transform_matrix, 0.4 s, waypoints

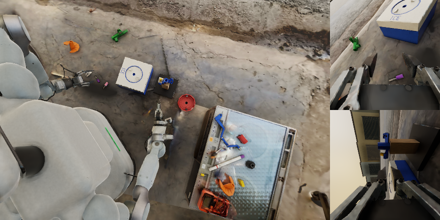R 385 41 146, 58 81 -9, 0 -11 -99, 11. L 137 413 131, 84 -3 -54, -26 -89 -36, 56. Camera 319 -126 1253, 6 9 -99, 83 -56 0
right matrix: 0.816 -0.002 0.578 0.385 -0.575 -0.108 0.811 0.041 0.061 -0.994 -0.089 0.146; gripper: 0.011
left matrix: 0.469 -0.261 0.843 0.137 -0.445 -0.895 -0.029 0.413 0.762 -0.362 -0.536 0.131; gripper: 0.056

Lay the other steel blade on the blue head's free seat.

right matrix: 0.816 -0.002 0.578 0.385 -0.575 -0.109 0.811 0.041 0.061 -0.994 -0.090 0.146
left matrix: 0.612 -0.037 0.790 0.096 -0.143 -0.988 0.065 0.442 0.778 -0.152 -0.609 0.091; gripper: 0.057
